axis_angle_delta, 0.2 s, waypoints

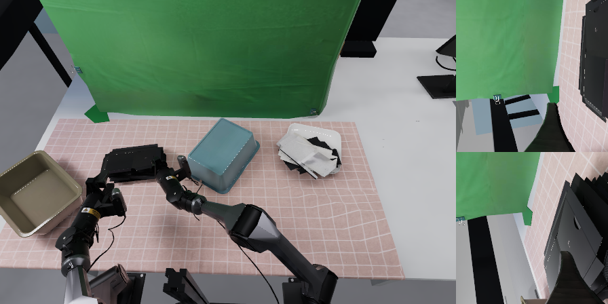R 400 235 109, 76 54 -36, -32 -18 -93, 30. L 279 347 209, 96 2 -29, -29 -1 -96, 49. Camera -101 -39 941, 56 1 -83, 2 -100 0

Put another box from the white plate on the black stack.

right position: -2.0 -2.2 1.2; rotation: -0.60 0.80 -0.06 3.0; gripper: 3.0
left position: 0.0 0.0 0.0; gripper: 4.9
